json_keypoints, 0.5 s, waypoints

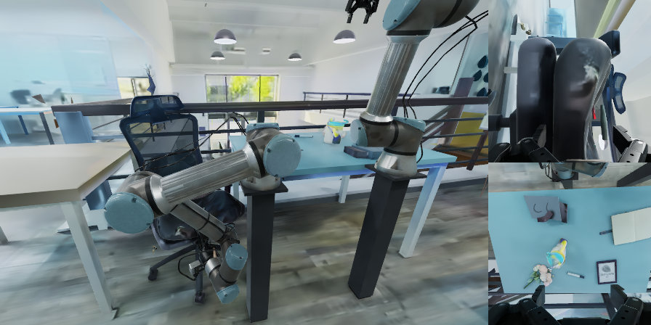R 350 -262 664, 29 -3 -96, 2 100 -3, 87. L 106 579 -280, 92 37 14, -13 -5 99, 88. Camera -661 506 350, 92 -18 -34, -19 -98 0
{"right": {"points": [315.2, -258.8, 778.8, 348.7, -315.7, 665.2, 350.3, -208.9, 662.5]}, "left": {"points": [-3.9, 534.9, -297.1, 99.2, 576.7, -227.0, 113.5, 581.7, -333.5]}}

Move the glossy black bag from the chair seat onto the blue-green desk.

{"right": {"points": [315.4, -258.8, 778.7, 348.9, -316.1, 665.1, 350.5, -208.6, 662.4]}, "left": {"points": [47.6, 555.5, -293.1, 151.0, 595.7, -222.5, 165.4, 601.6, -328.9]}}
